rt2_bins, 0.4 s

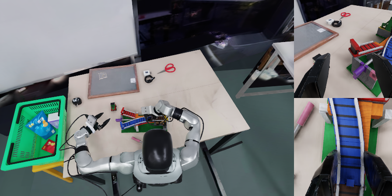R 291 47 100, -4 50 -86, 100 10 1, 35. L 268 296 175, 74 -65 -18, -66 -75 1, 53. Camera -153 31 1095, 51 2 -86, -1 -100 -2

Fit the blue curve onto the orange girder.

0 128 128 129 128 127 128 97 128 128 128 128 128 128 90
